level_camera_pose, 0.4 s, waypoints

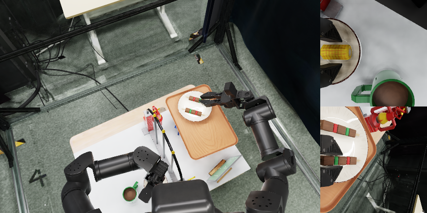R 197 1208 624, -78 57 26, 31 -1 95, 21. L -51 1317 215, -1 100 0, -84 -1 55, 43. Camera 1359, -2 90 44, 100 2 0
R549802406422557526531499595021 L487829304499600500416499555043

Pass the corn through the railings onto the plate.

R551801405422557526531499595036 L487832303499600500416499554000
